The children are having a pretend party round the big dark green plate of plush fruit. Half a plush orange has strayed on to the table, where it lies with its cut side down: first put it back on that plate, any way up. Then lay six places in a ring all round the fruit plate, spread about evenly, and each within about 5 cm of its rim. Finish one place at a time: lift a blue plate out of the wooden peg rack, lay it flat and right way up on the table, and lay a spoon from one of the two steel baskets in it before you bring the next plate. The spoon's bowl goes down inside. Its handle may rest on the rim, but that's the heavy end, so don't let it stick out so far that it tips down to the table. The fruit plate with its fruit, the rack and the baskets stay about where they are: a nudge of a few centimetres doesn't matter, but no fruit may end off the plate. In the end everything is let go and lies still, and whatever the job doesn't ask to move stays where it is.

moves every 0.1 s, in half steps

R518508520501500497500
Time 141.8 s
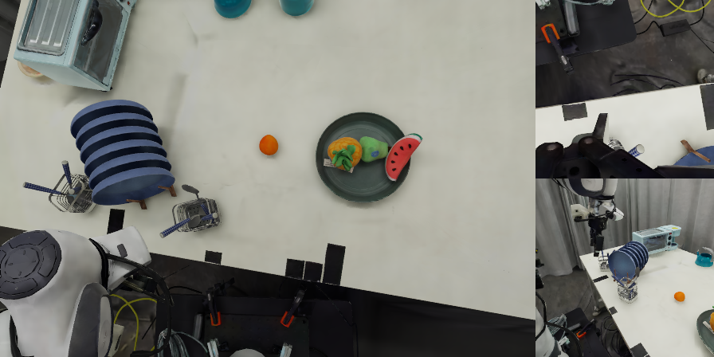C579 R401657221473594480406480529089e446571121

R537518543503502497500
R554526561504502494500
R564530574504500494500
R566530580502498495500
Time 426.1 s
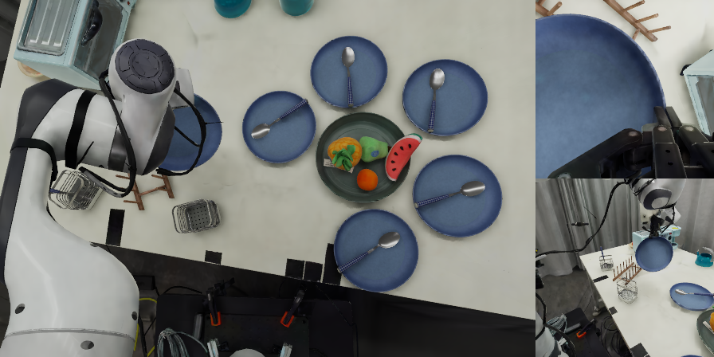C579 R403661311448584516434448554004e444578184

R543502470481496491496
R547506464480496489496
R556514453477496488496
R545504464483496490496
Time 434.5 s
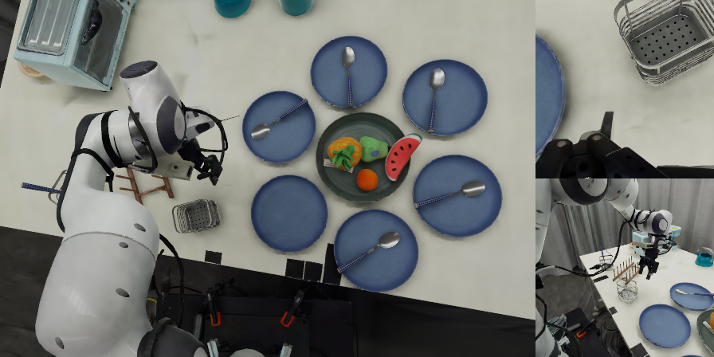C579 R423704275503588453403515521081e440591201

R439492492513472505500
R437490491513470505500
R432490491512470508500
R423488490514466507500
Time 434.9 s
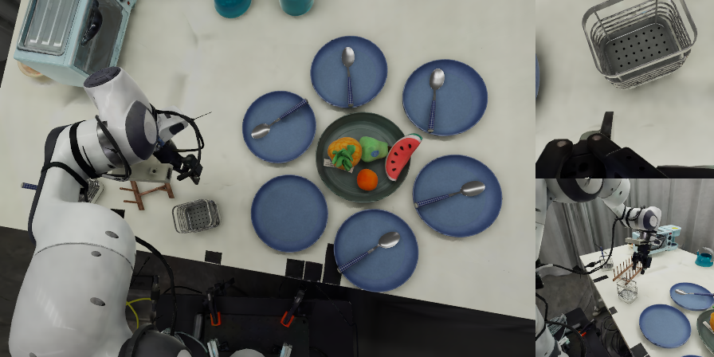C579 R411701275506590457401511510081e436589199

R439492492511472506500
R435490492511470506500
R431490493512468508500
R423488495514466507500
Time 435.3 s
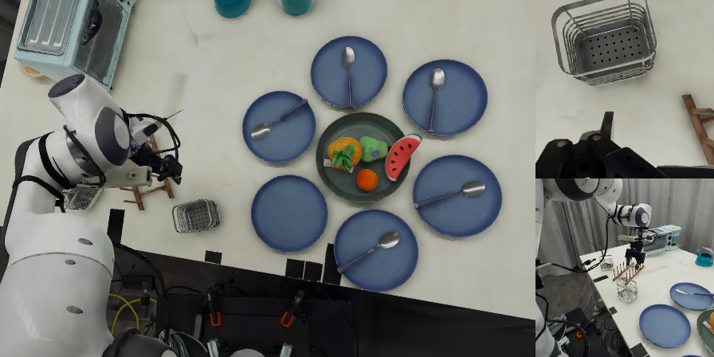C579 R400699274509592462400508498081e433588197

R439490496511472506500
R433490497511472506500
R430488501512470508500
R418486504514466507500
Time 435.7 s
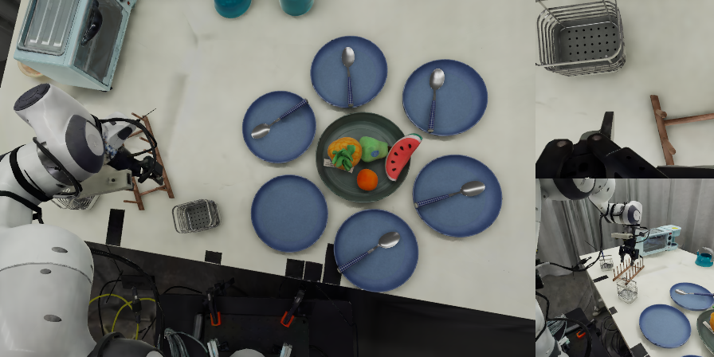C579 R389697272511594466401506486081e430588195

R434488505511472506500
R428486506511470506500
R424486507512468508500
R415484510515466509500
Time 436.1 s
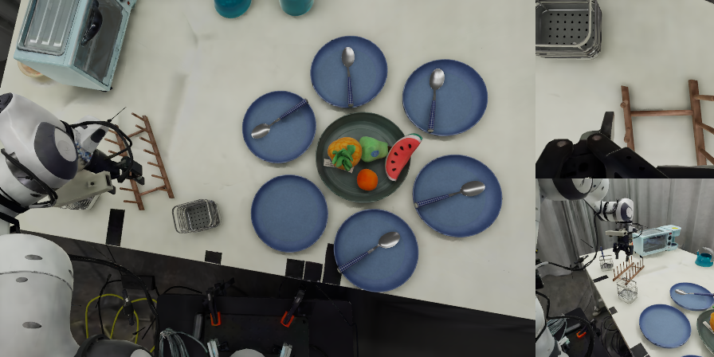C579 R378694272512595472404505474081e427587194

R430490510512472508500
R424490507511472506500
R421490509511468506500
R409490512512466508500
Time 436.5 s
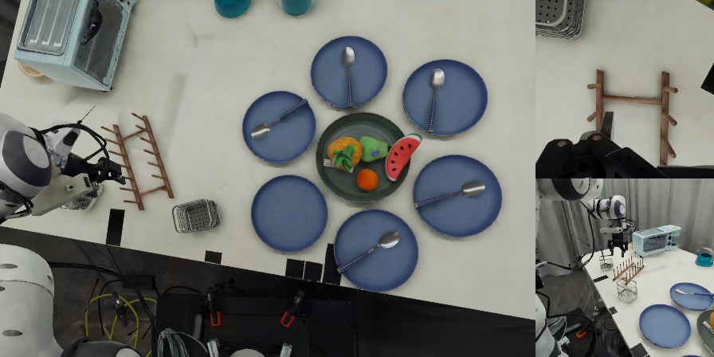C579 R367690271513597478407504462081e425587193

R422496513510472507500
R418498513510470507500
R413498515510468509500
R402496515510466509500
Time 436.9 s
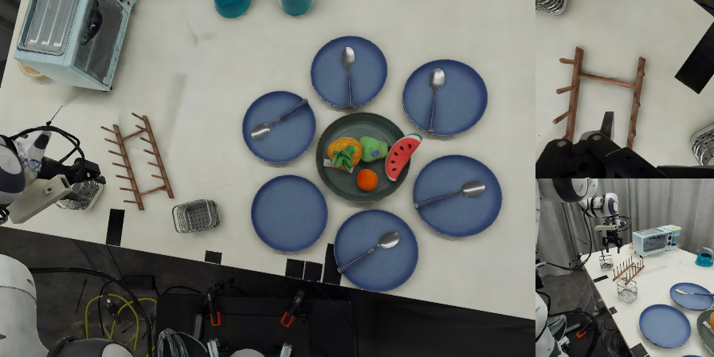C579 R356687270513598484413503451081e421588192

R417500515508472507500
R413500515510470507500
R411498516510468507500
R400496516510466509500
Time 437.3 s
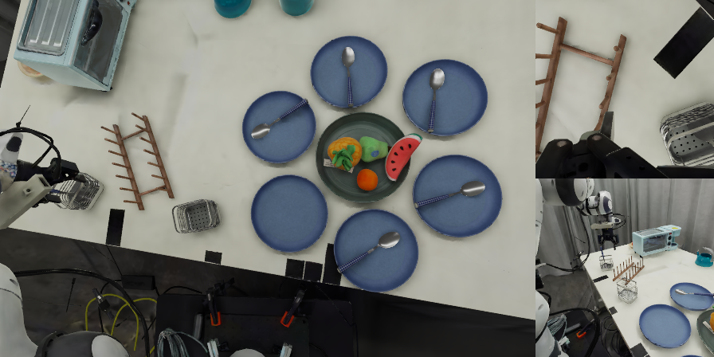C579 R345684270512599489419503441081e417591193

R416498513508472507500
R412498513508470507500
R407498513508468507500
R398494513510464509500
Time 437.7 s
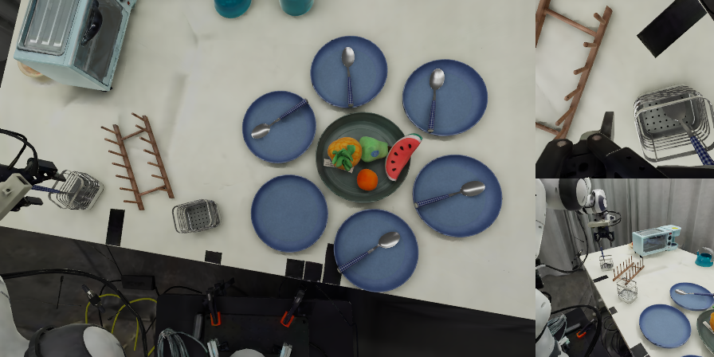C579 R333682270510599494427503432081e413594193

R413498511507470506500
R413498511507470506500
R417498511507472506500
R419498510507472506500
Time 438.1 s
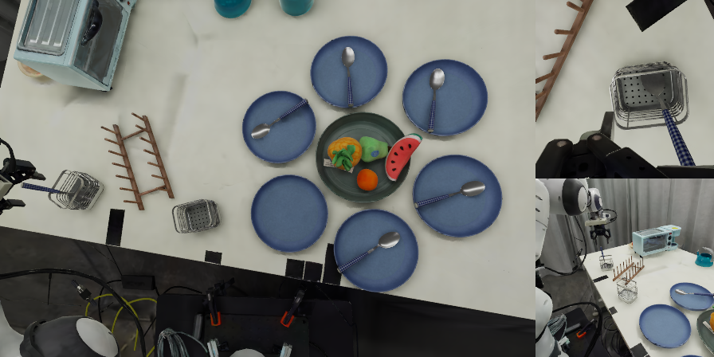C579 R322680271507600499435504424081e409597194

R427500508506474504500
R437500506505478502500
R446502507505480502500
R452504506503482503500
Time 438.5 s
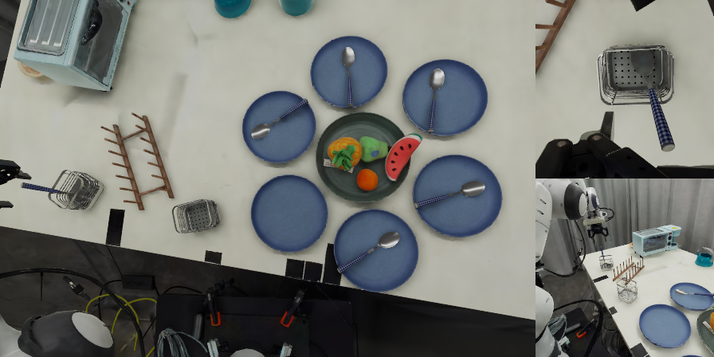C579 R315678271506600503441505419081e405600194

R459506505503484501500
R461506506503484501500
R463506506503484501500
R462506504503484501500
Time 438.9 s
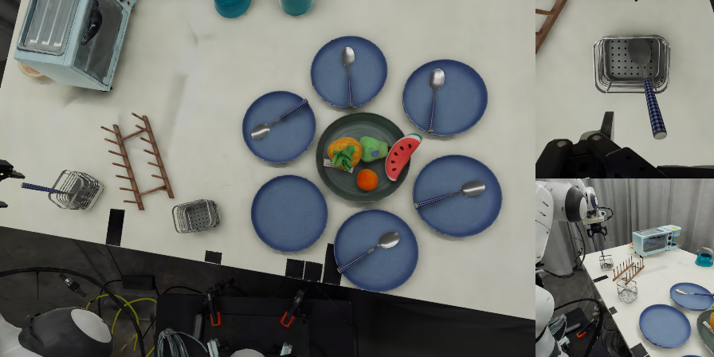C579 R312677271505600504444506417081e403603195

R464506503503486501500
R469508503503488501500
R475508502503490501500
R479510503500490500500
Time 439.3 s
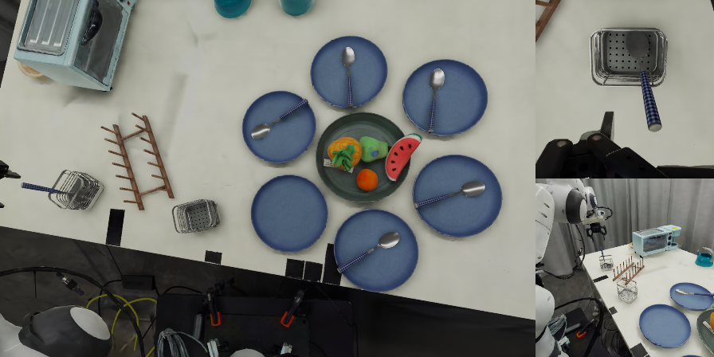C579 R310677271504600504446506416081e402604195

R482510504500490500500
R484510503500490500500
R481510502503492501500
R485510500502494499500
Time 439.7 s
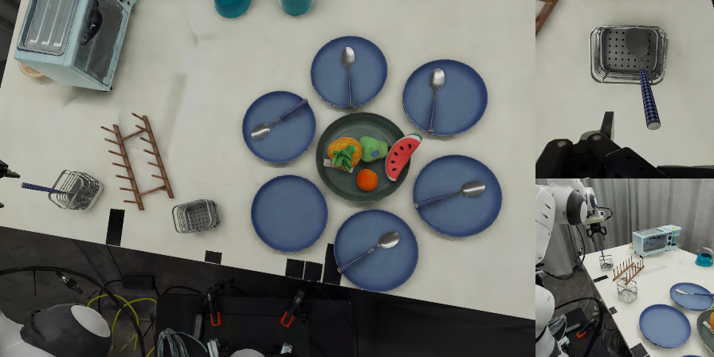C579 R309678271504600504448506415081e401605195

R489506500
R493502503
R500500504
R504498505
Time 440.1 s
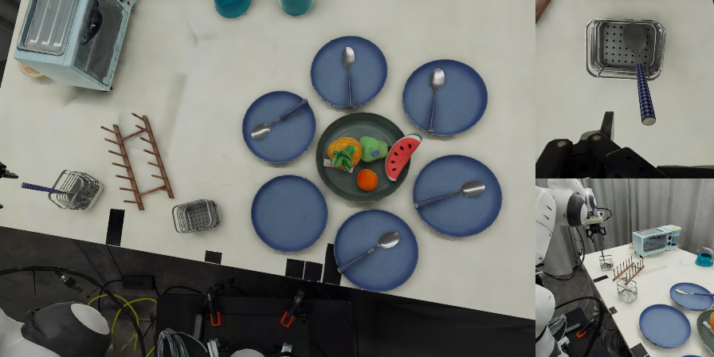C579 R307678271504600505449506414081e400607195

R506498504
R504498500
hold
hold
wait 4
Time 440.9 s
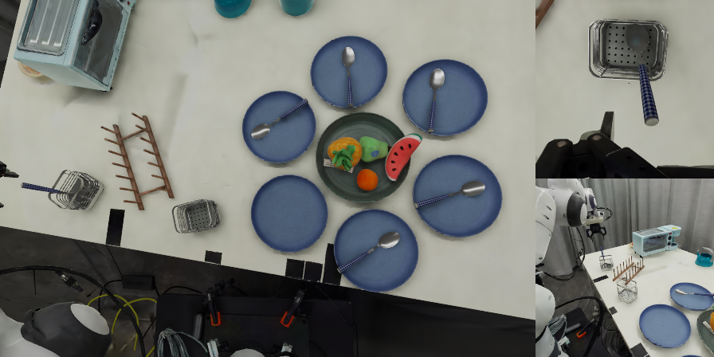C579 R307678271505600505449507414081e400606195

R504504498503496507465
R504510500509494516465
R513524501516490526469
R526534495518486531480
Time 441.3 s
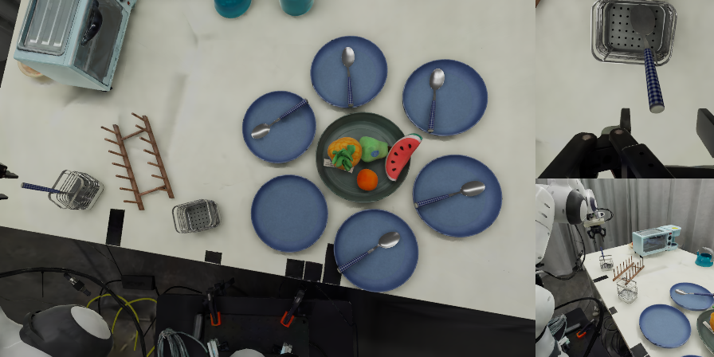C579 R305680275496599511451508413052e403603195

R535536484520484535490
R537534475520484535500
R528542470514488527500
R521548469508490518500
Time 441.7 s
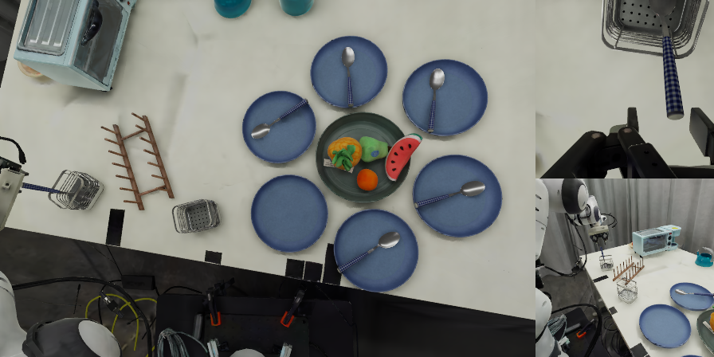C579 R307687278480596521455510411047e411595194

R511548471506494513500
R503542477504494509500
R501534482503496507500
R500528489502496505500
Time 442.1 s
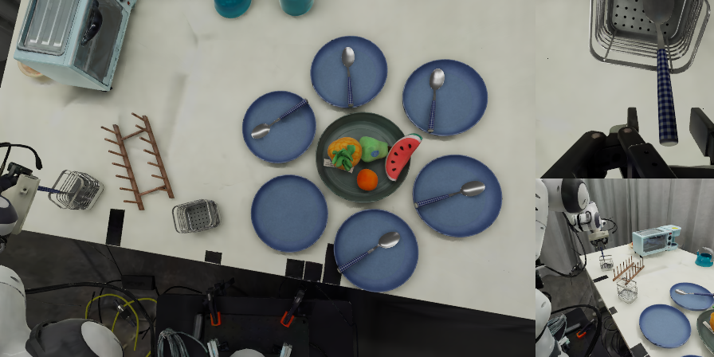C579 R307693275477595521457509410047e412595194

R498524495502498505500
R497524497
R495524498
R493526499
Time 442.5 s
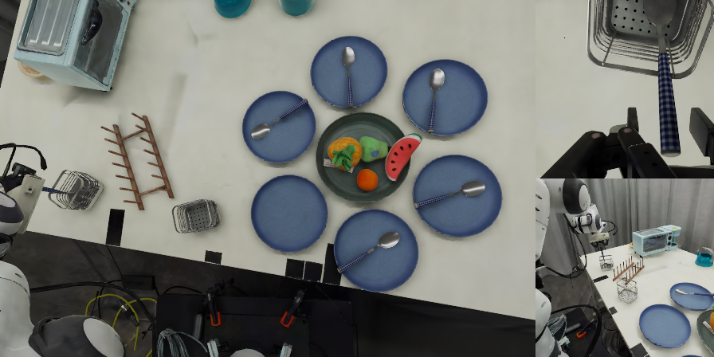C579 R307696276476595521457509410047e412596195

R493524499
R492518497502498504483
R492512497502500504483
R492506497502500504487
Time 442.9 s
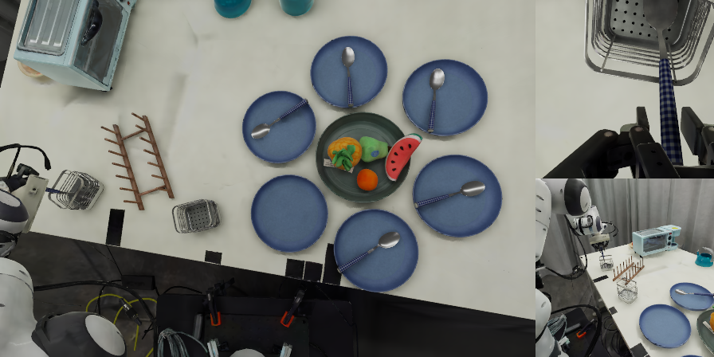C579 R307698276476595521457509410031e411597195

R490502498
R490502498
R490502498
R492504497
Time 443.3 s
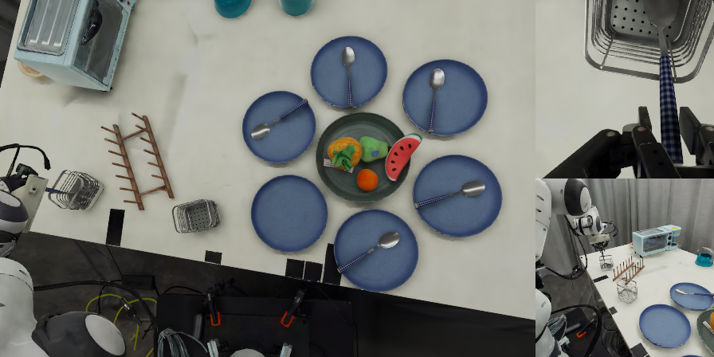C579 R306698276475594522458510410030e411597195

R496504495
R498504496
R500502496
R502500495
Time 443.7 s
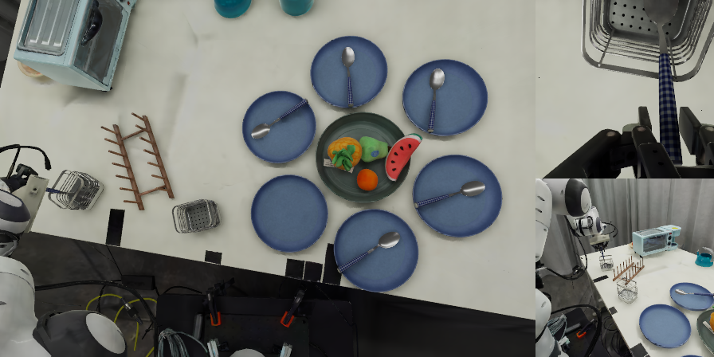C579 R306698276474594522458510410030e411597196

R502498495500500500471
R502498495500500500471
R503498497500500500474
R503498497500500500485
